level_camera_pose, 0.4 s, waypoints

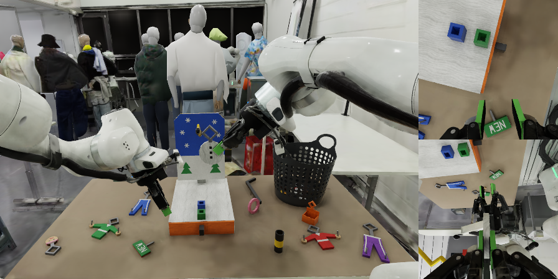R 23 266 664, -68 72 15, -18 4 -98, 9. L -149 475 690, 34 94 6, 33 -6 -94, 37. Camera 611, -1 34 94, 100 2 0
R506566416432572515482504402009 L463619423534594506533494406037

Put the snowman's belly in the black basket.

R530560429446582518475504403000 L474622421518594529574507433036
